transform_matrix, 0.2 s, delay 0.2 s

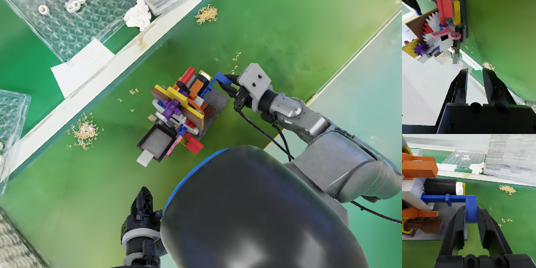R 233 -198 97, 91 18 -36, 19 -98 0, 16. L 169 99 151, 65 -44 -62, -11 75 -65, 22. Camera 91 14 765, 14 -13 -98, -69 -72 0
right matrix: 0.355 0.194 0.915 0.233 0.075 -0.981 0.179 -0.198 0.932 0.005 -0.362 0.097; gripper: 0.016
left matrix: -0.753 -0.106 0.650 0.169 -0.487 0.754 -0.441 0.099 -0.443 -0.649 -0.619 0.151; gripper: 0.022

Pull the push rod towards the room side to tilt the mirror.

right matrix: 0.367 0.180 0.913 0.232 0.079 -0.984 0.162 -0.199 0.927 0.013 -0.375 0.097; gripper: 0.031
left matrix: -0.753 -0.106 0.649 0.168 -0.486 0.754 -0.441 0.099 -0.443 -0.648 -0.620 0.151
